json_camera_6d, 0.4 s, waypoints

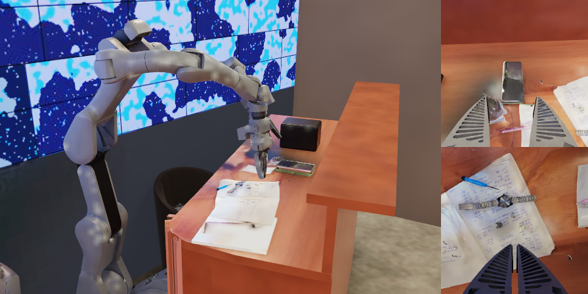R 171 116 1931, 8 97 22, 53 -23 82, 8. L 247 -35 2136, 53 85 4, -41 30 -86, 95. Camera 837, 0 -94 -34
{"right": {"position": [0.171, 0.116, 1.931], "rotation": [-0.847, -0.050, 0.530, 0.526, -0.228, 0.819], "gripper": 0.008}, "left": {"position": [0.247, -0.035, 2.136], "rotation": [0.742, -0.438, -0.507, -0.411, 0.300, -0.861], "gripper": 0.095}}

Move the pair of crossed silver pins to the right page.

{"right": {"position": [0.182, 0.115, 1.976], "rotation": [-0.909, -0.013, 0.418, 0.408, -0.239, 0.881], "gripper": 0.009}, "left": {"position": [0.247, -0.035, 2.136], "rotation": [0.742, -0.439, -0.507, -0.412, 0.299, -0.861], "gripper": 0.096}}
